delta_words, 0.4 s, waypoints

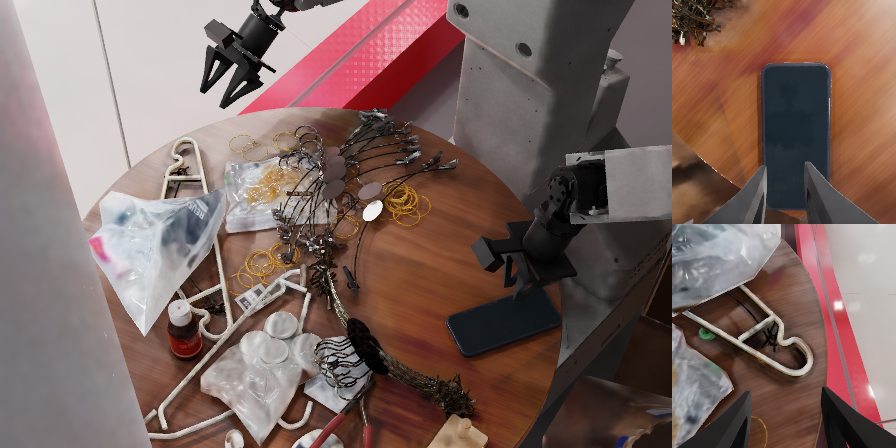R -199 1354 1263, -58 57 -59, -72 0 70, 44. L 259 1347 876, -29 95 -13, -35 2 94, 23. Camera 1459, 0 81 59, 100 0 0

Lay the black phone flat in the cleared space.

R right 0 tipleft 1 open 1 L right 2 down 24 away 6 tipaway 1 open 1
